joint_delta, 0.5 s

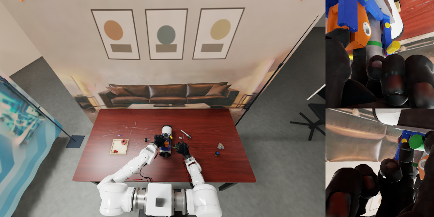R joints -106 -75 81 -94 -92 -13 -41, 425 -106 142, 40 62 -68, -83 -6 -55, 9, tips -44 -140 167, -19 -156 153, -30 -151 102, -14 -149 95, -2 -130 70. L joints 75 -59 -44 -117 68 24 -29, 437 -12 196, 11 -54 -84, 99 -5 15, 12, tips -16 143 197, -6 155 185, -1 133 118, 2 131 100, 14 126 83. Camera -71 -30 1282, 63 4 -77, 4 -100 -2

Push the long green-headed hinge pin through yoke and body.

R507486482499487510510494t499499500l500500500 L500500500500500500500495t500500500i500500500r500500500l500500500
